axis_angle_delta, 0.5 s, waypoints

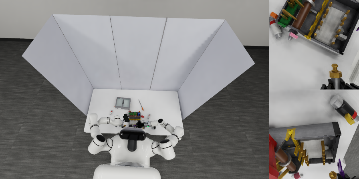R 250 -20 99, 0 80 -60, -100 1 2, 7. L 238 125 65, 5 -9 -99, -86 -51 1, 17. Camera -82 -11 1504, 50 2 -87, 6 -100 1

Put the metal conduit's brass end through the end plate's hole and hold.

right position: 0.8 0.3 -1.7; rotation: -0.62 -0.25 0.74 4.0; gripper: 0.0
left position: -3.8 -2.8 -1.0; rotation: -0.57 0.20 0.80 26.5; gripper: 0.3
